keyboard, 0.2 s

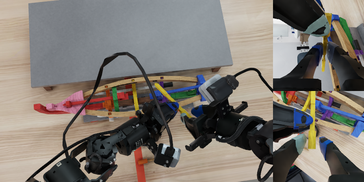R 111 664 127, -56 75 36, 77 30 56, 24. L 84 676 148, 76 33 55, -14 92 -36, 5. Camera 824, 0 97 26, 100 0 0

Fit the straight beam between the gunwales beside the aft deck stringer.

R> d8 r10 s5 L> r2 w1 x5
